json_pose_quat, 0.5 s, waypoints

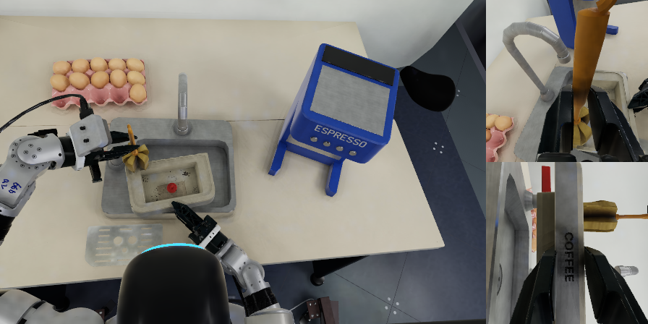R 268 7 99, 67 73 14, -16 -4 99, 21. L 330 83 269, 37 -85 -37, -92 -30 -23, 12. Camera 5 -4 858, 43 -17 -89, -7 -99 15
{"right": {"position": [0.268, 0.007, 0.099], "rotation": [0.302, 0.210, 0.622, 0.692], "gripper": 0.021}, "left": {"position": [0.330, 0.083, 0.269], "rotation": [0.245, 0.629, -0.539, 0.504], "gripper": 0.012}}

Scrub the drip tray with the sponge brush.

{"right": {"position": [0.268, 0.006, 0.098], "gripper": 0.000}, "left": {"position": [0.342, 0.029, 0.268], "rotation": [0.247, 0.632, -0.539, 0.500], "gripper": 0.000}}
